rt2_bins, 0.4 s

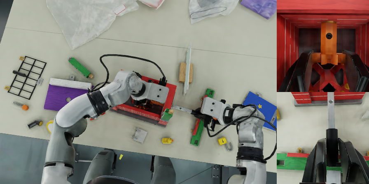R 297 -187 52, 8 67 -74, 99 -13 -1, 15. L 315 -34 47, -6 -49 -87, -99 12 0, 36. Camera 141 -16 837, 24 4 -97, 17 -98 0

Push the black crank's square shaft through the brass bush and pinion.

0 128 134 128 129 129 129 255 128 128 128 128 128 128 255
